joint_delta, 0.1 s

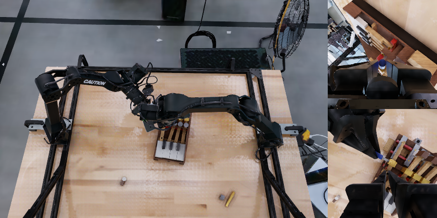R joints 0 130 121 -75 14 66, 49 2 118, 25 9 -96, 37 -93 1, 5. L joints 33 108 59 -9 56 3, 86 47 98, -54 -70 -46, 73 -12 -67, 11. Camera -321 20 1040, 42 -1 -91, 1 -100 2

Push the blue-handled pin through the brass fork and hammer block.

R500500500500500500495 L498503503503500496489
